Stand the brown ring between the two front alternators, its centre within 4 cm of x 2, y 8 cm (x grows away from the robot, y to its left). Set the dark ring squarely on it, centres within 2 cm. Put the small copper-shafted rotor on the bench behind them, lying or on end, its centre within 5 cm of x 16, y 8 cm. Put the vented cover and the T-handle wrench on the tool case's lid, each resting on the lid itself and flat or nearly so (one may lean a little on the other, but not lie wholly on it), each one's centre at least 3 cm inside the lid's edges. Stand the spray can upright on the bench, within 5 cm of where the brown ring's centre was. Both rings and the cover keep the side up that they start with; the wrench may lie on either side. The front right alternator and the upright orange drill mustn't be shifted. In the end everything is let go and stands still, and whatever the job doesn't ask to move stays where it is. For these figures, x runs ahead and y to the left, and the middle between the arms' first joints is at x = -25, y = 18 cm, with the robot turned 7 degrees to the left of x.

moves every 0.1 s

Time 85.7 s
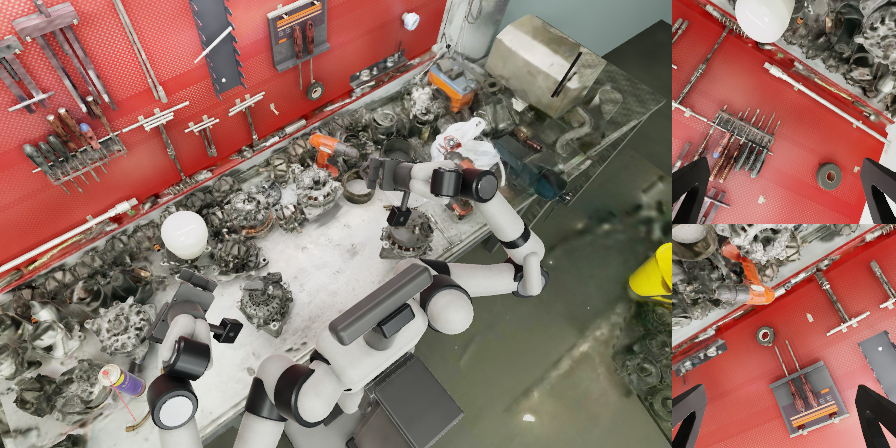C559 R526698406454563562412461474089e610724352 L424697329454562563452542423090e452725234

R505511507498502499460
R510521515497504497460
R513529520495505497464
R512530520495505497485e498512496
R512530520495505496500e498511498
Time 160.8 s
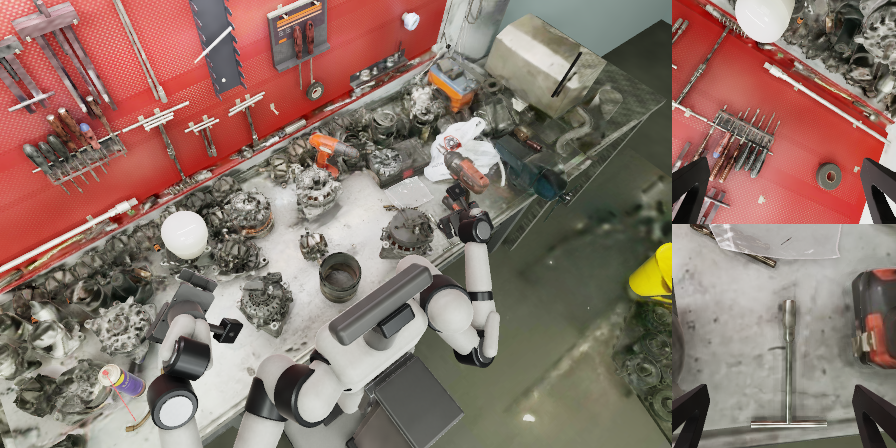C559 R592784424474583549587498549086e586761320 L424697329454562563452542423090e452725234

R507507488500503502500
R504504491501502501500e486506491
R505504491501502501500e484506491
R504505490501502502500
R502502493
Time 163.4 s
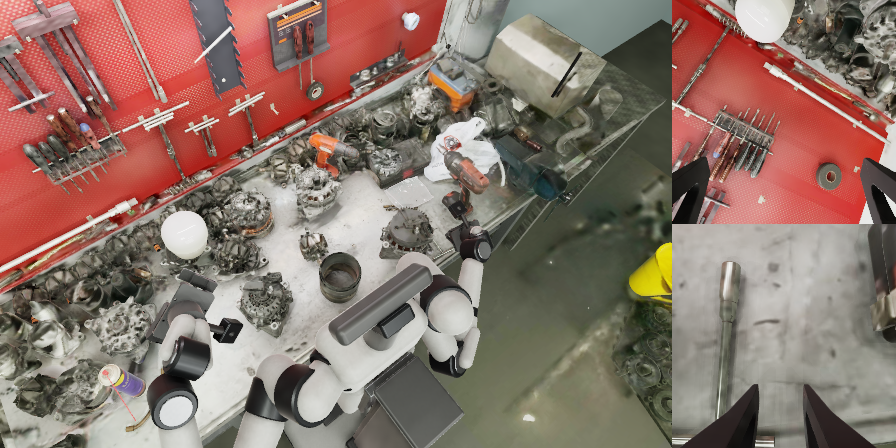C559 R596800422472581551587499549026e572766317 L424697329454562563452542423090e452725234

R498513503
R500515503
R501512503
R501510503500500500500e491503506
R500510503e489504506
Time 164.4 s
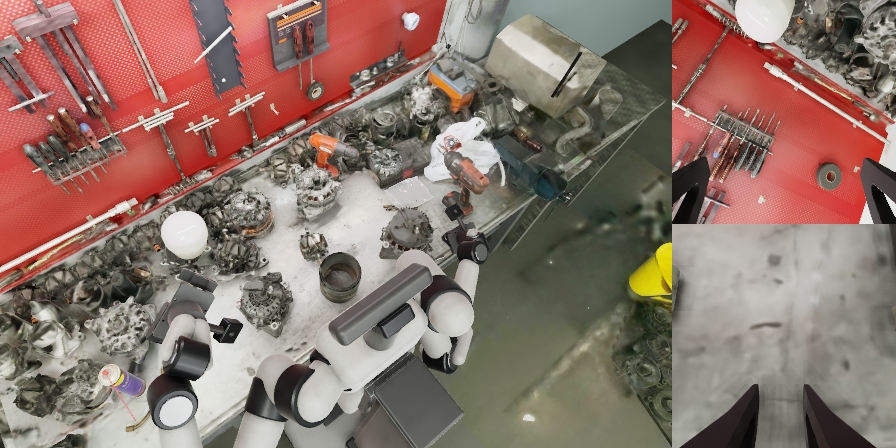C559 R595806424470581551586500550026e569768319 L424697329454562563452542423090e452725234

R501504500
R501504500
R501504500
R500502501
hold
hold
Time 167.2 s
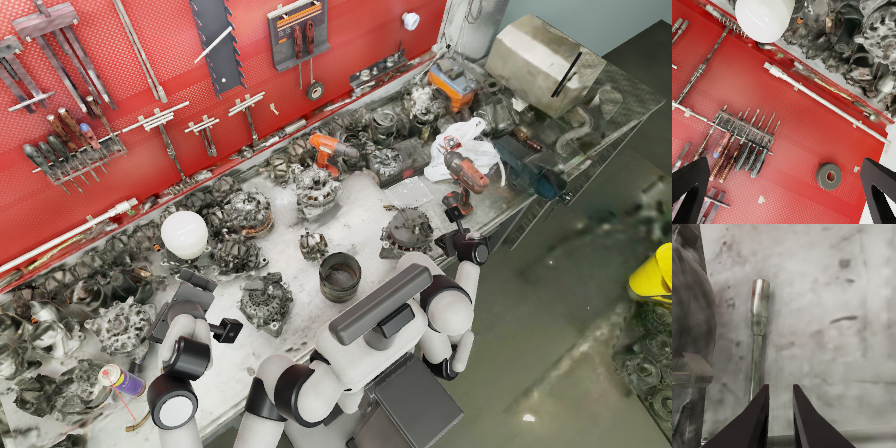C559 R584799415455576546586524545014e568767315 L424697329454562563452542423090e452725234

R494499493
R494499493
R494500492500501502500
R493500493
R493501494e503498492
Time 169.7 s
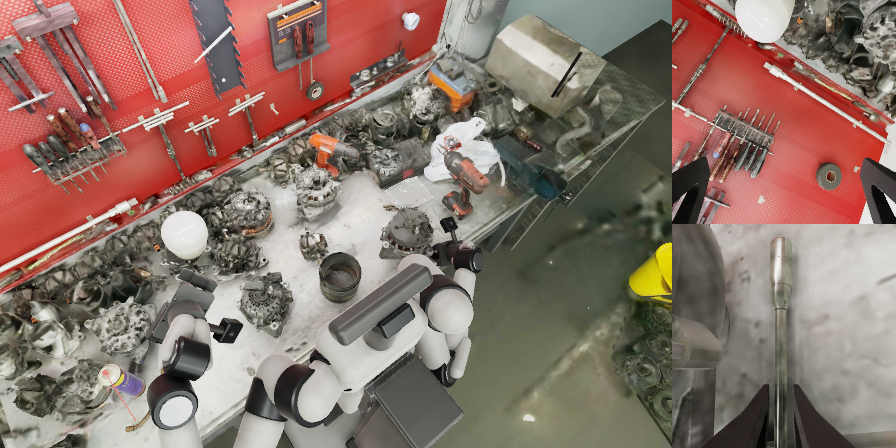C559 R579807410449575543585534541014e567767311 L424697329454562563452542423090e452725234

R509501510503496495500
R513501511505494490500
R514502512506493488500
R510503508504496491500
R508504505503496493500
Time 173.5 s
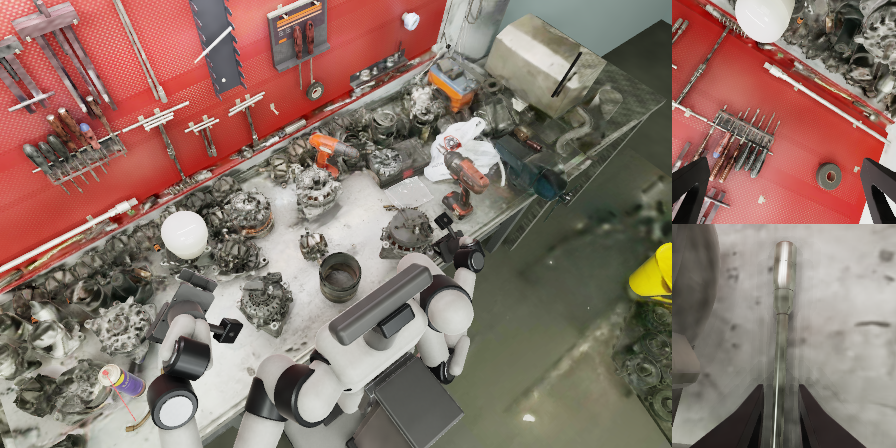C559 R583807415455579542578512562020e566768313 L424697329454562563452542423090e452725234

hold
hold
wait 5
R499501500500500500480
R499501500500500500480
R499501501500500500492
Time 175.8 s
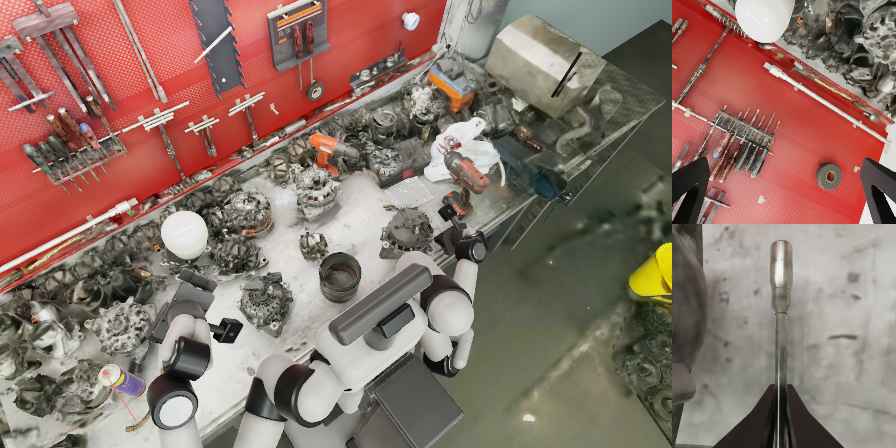C559 R584800419456580542581514557007e570767318 L424697329454562563452542423090e452725234

R503467526501505497494e523495521
R502467527502505496494e526493522
R498469529503505495494
R494470530504506496494
R489472531505506496494
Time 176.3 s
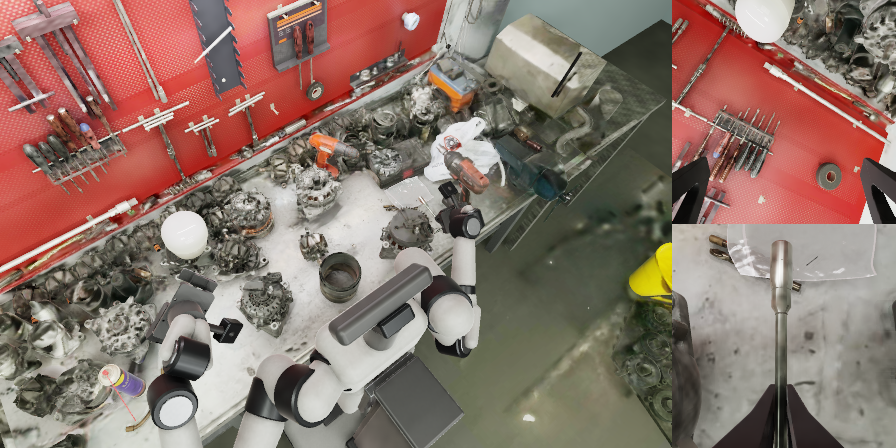C559 R584788432465581547587510548007e577766329 L424697329454562563452542423090e452725234

R489473530505507496494e506497526
R486475530506507497494e502497527
R485475531506507497494
R482478531506507497494
R485478532507509496494
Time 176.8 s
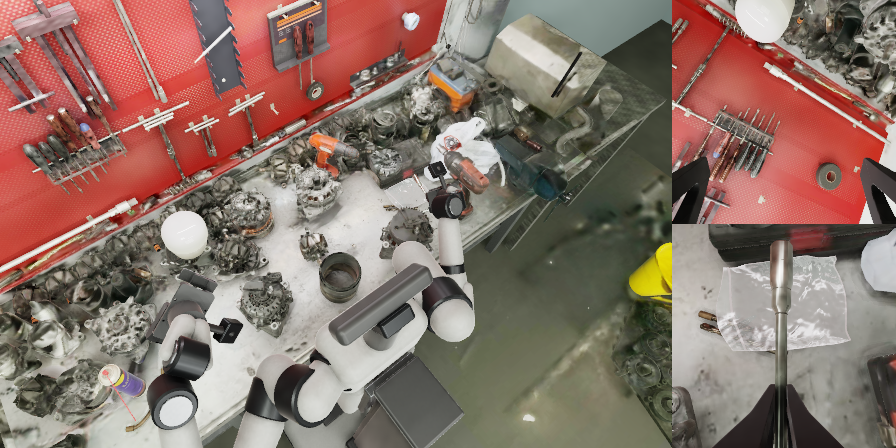C559 R576780446476579557593502537007e575765342 L424697329454562563452542423090e452725234

R486481532507510497494
R485484532506510499494
R487489532505511499494
R488490533506512499494e453499527
R488493534506513500494e445497526
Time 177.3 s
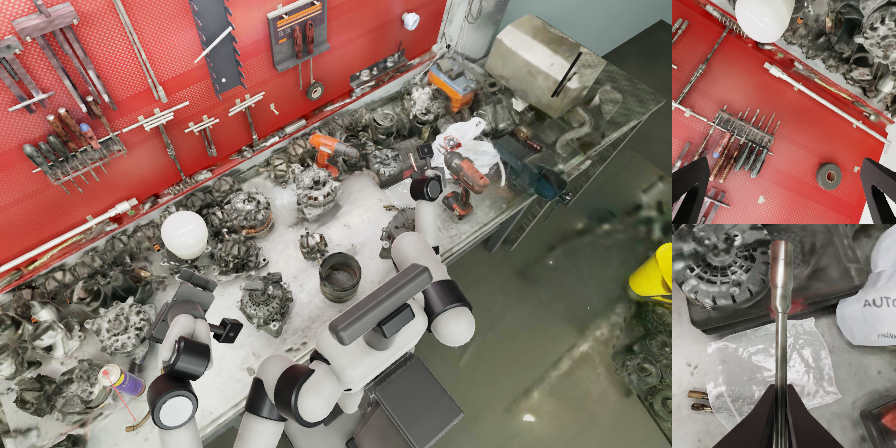C559 R570775462491574566598495519007e561765355 L424697329454562563452542423090e452725234

R487495535505512501494
R489498535504511501494
R491498536504511500494
R493501535504510500494e455477525
R497503535503509501494e462474526
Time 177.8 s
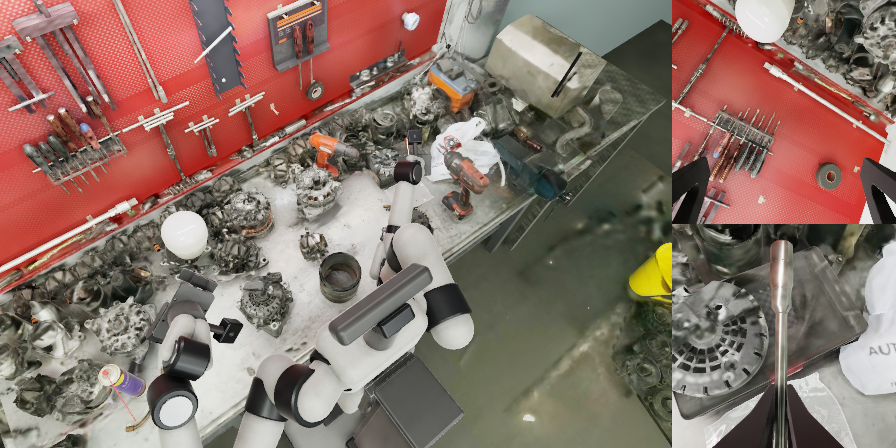C559 R565778479504571571600493502007e540758368 L424697329454562563452542423090e452725234

R501506533501507501494
R501506533500503502494
R505507533499498502494
R512507531499496502494
R515500520
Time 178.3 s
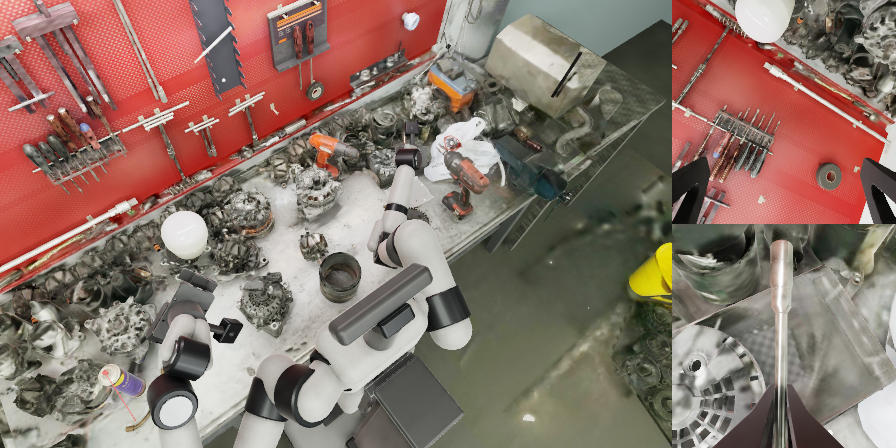C559 R566786493501574568600497502007e539747380 L424697329454562563452542423090e452725234

R514501515499496500494
R511504515498493501494
R512506514498493501494
R509502512499494501494
R505500510500495501494
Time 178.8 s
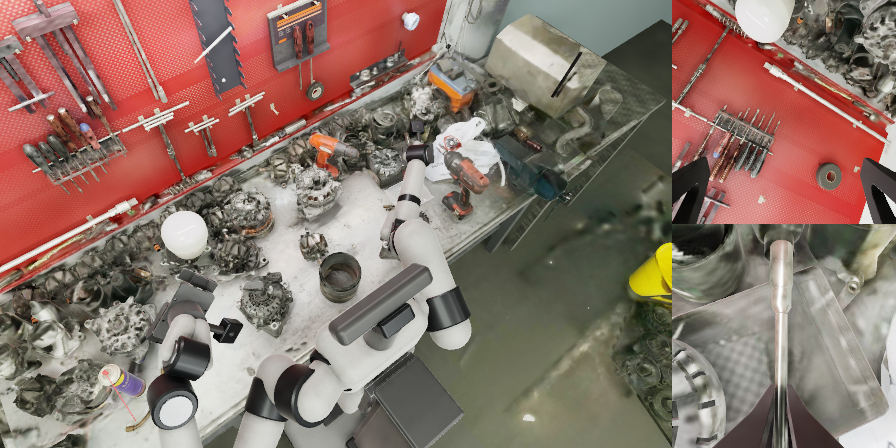C559 R571791498494577564599498511007e546741386 L424697329454562563452542423090e452725234

R504500508500496501494
R503499506500497501494
R501498505
R501499506501498501494
R501500505
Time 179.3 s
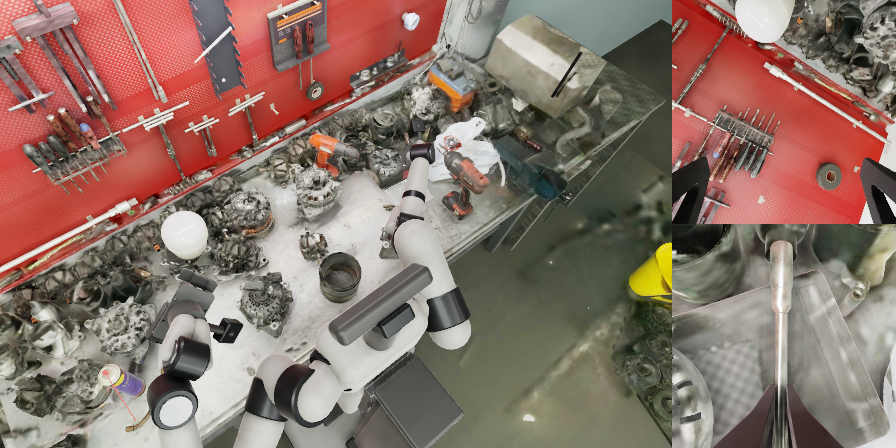C559 R572793500491577563599499515007e549738389 L424697329454562563452542423090e452725234

R502502502500499500494
R501503501
R501503501
hold
hold
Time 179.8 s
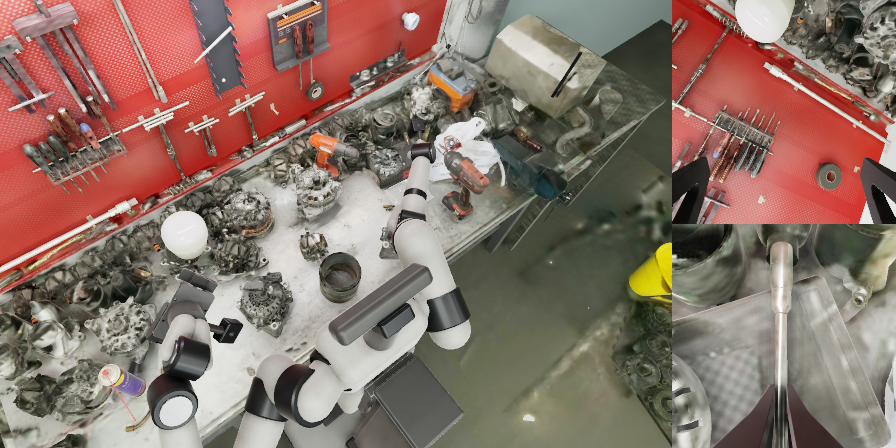C559 R571793501490577563599500516007e550736390 L424697329454562563452542423090e452725234

hold
hold
R501500500500500500516
R500499499500500500516
R494489496497498500514
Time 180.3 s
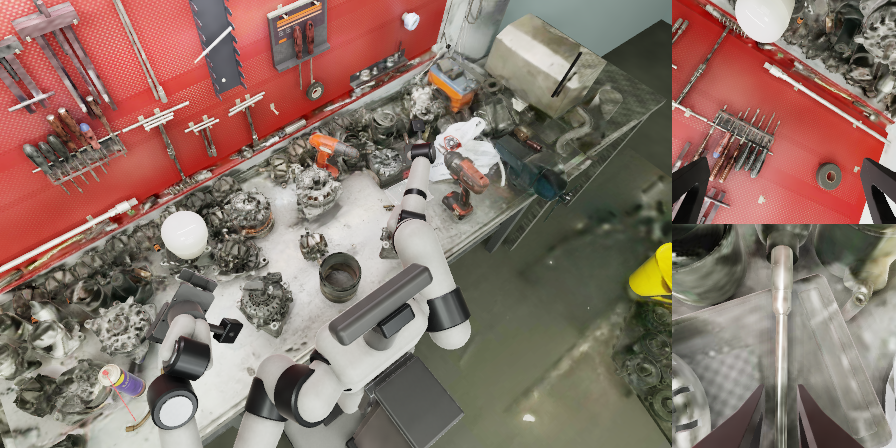C559 R572793500490578562599499516020e550736390 L424697329454562563452542423090e452725234

R487479493495497499500
R475476492493495499500
R467480490491493499500
R465485487490491499500
R468483487491491498500
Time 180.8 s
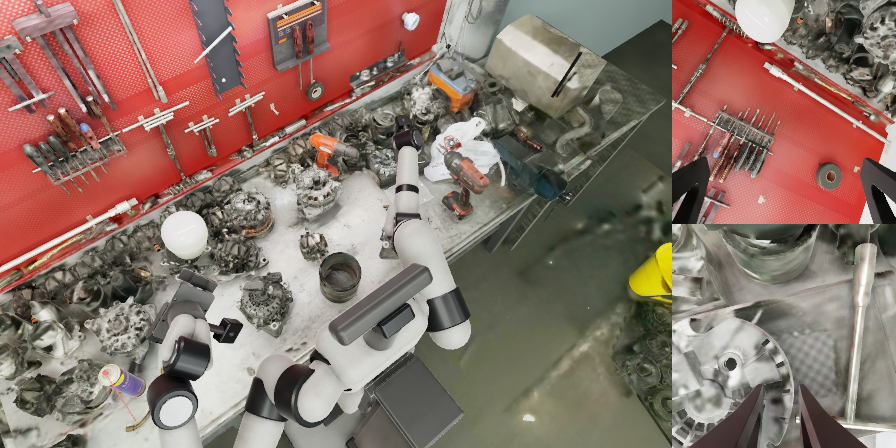C559 R557786494486587548596500528021e549737389 L424697329454562563452542423090e452725234

R472482486492490498500
R475483484492489498500
R477483482493487498500
R480485479494487498500
R483485476495486499500
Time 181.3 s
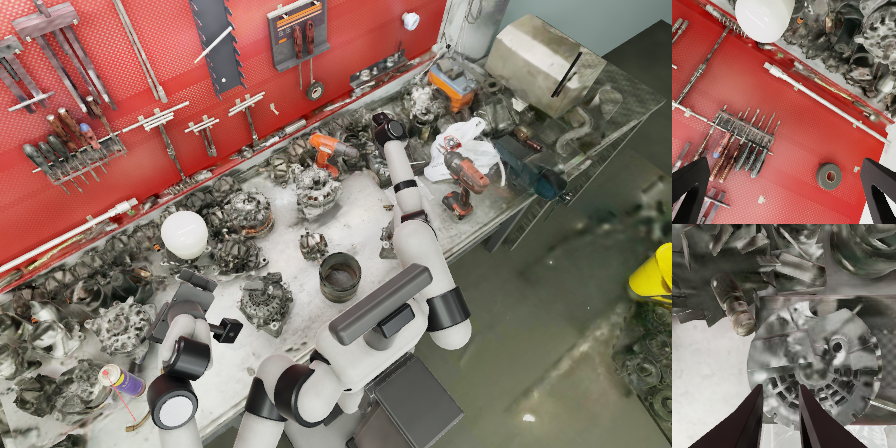C559 R542778485478592532587503550021e557737390 L424697329454562563452542423090e452725234

R484483475495485500500
R486483474496484500500
R485482473497483501500
R485483470497483502500
R485485469497484502500
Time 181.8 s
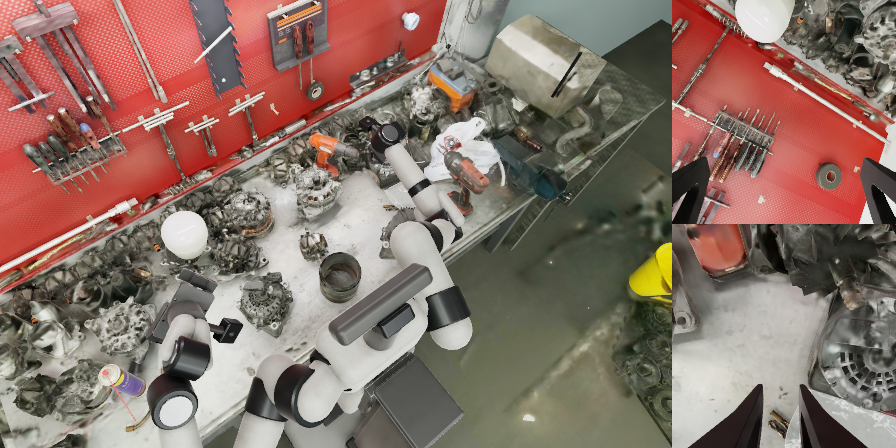C559 R533770472470593518568508573021e572734388 L424697329454562563452542423090e452725234

R485486469497484502500
R483486468497484503500
R483487468497484503500e523488497
R482487468498484503500e522487497
R486485472500486502500
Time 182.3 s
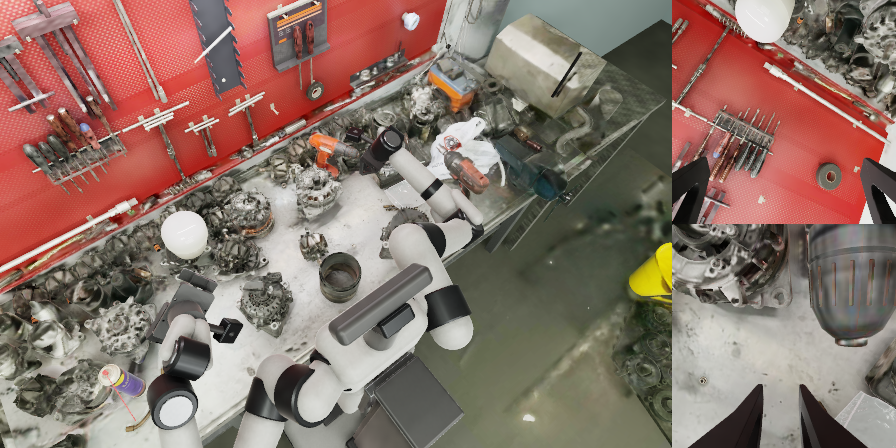C559 R524764456461592504546516588021e582730386 L424697329454562563452542423090e452725234

R484484472500486503500
R480488470498486503500
R478489469498487503500
R477489469499488503500e507491501
R476490468498488504500e506491501
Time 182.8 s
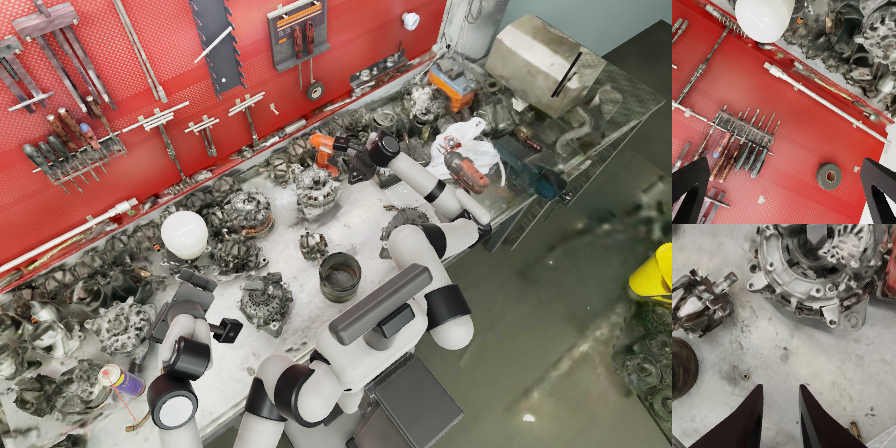C559 R513758442456590492525520595021e586728386 L424697329454562563452542423090e452725234

R478491472500490503500
R475492472500491503500
R472493471499492503500
R471492472499493503500e494495506
R470489475501493504500e492494506
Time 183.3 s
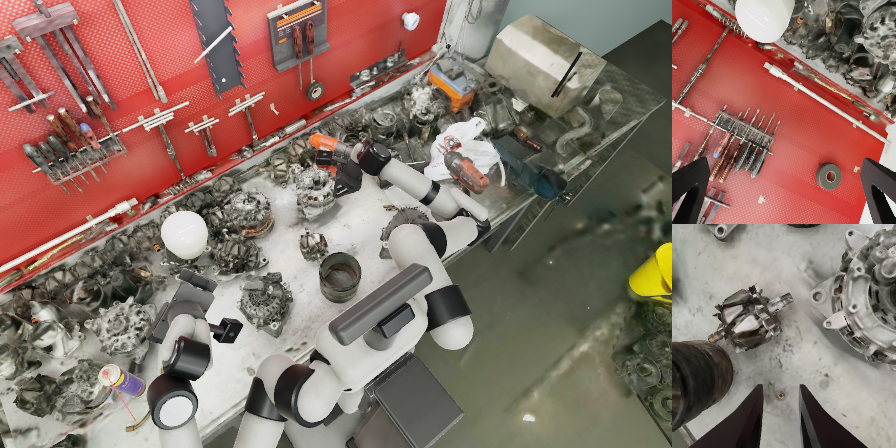C559 R501757429454588484510523597021e584727387 L424697329454562563452542423090e452725234

R471490475501494504500
R471492476500495503500
R469493473499495504500
R469491476501496504500
R469492476501496504500
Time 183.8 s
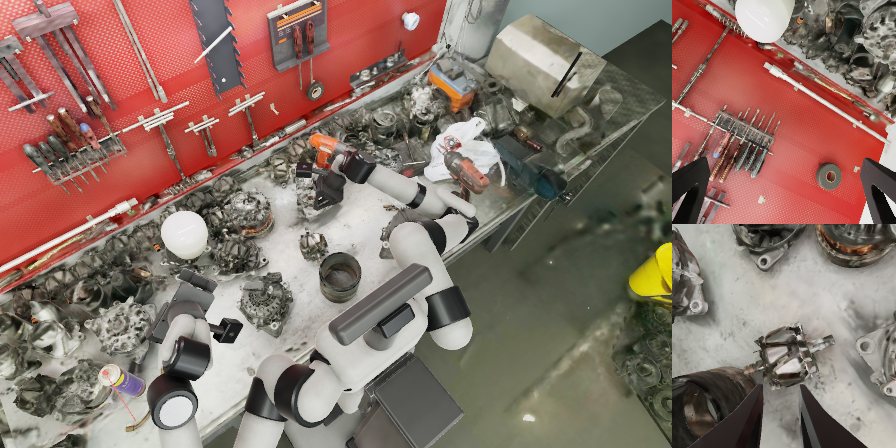C559 R487756417452585479501524597021e577728389 L424697329454562563452542423090e452725234

R469493476501496504500
R469493477502497504500
R468493476502497504500
R468493475501497504500
R469494478500498504500
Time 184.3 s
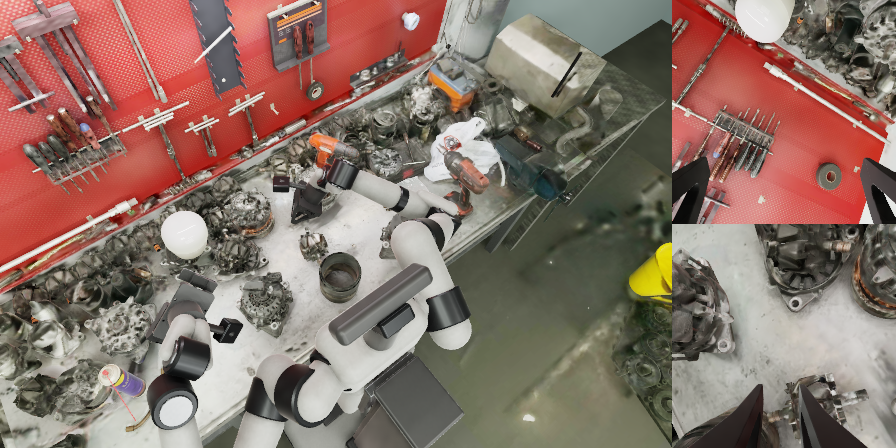C559 R472754406448583478495522597021e567731391 L424697329454562563452542423090e452725234

R470496479500498504500
R470496476501498504500
R470496475501498504500
R470497476500498504500
R470497477500498504500
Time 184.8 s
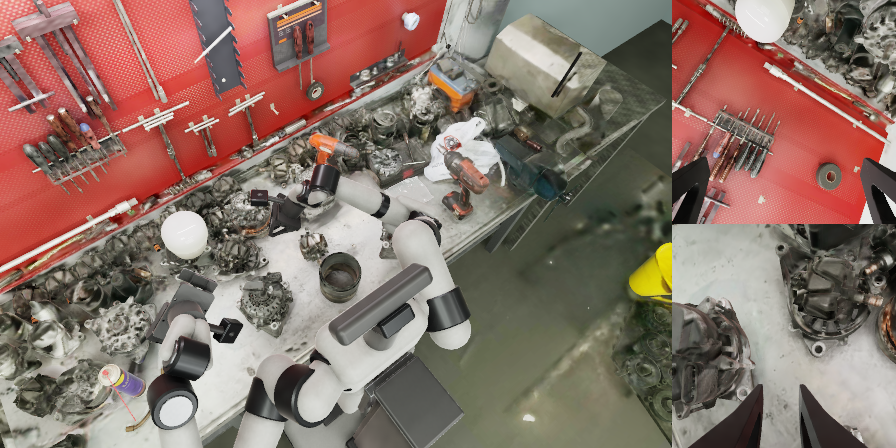C559 R457755395444580478491520597021e556735390 L424697329454562563452542423090e452725234

R471497475501497504500
R471497475501497504500
R471498476501498504500
R470498477502499504500
R471498475502498505500e479504493
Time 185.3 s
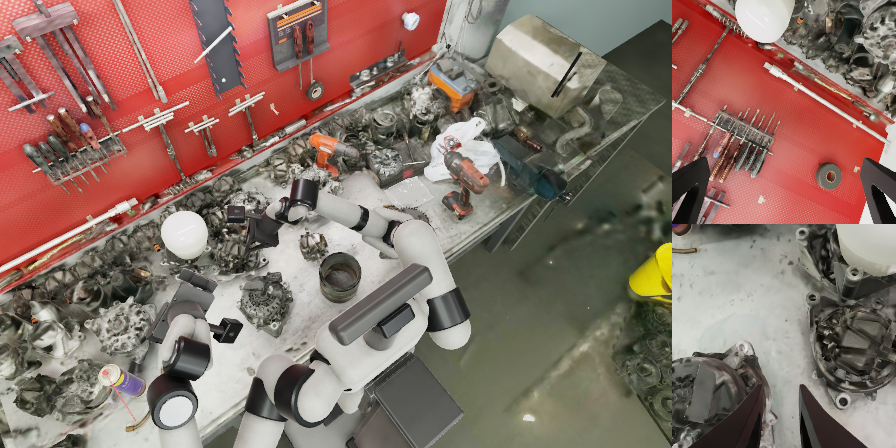C559 R443754383440576478485517597021e544740386 L424697329454562563452542423090e452725234

R472500474501498505500e482502494
R473500475501497505500
R472496474502497506500
R472496473502497507500
R473497474502497507500
